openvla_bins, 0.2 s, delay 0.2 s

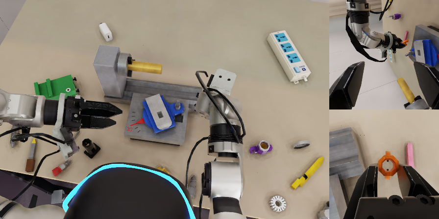R 136 -7 742, 21 1 98, 91 35 -20, 25. L -104 16 551, 94 9 32, -33 32 89, 69. Camera 710, 0 -46 -89

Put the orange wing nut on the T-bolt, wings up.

128 128 128 128 128 128 0 128 128 128 128 128 128 217
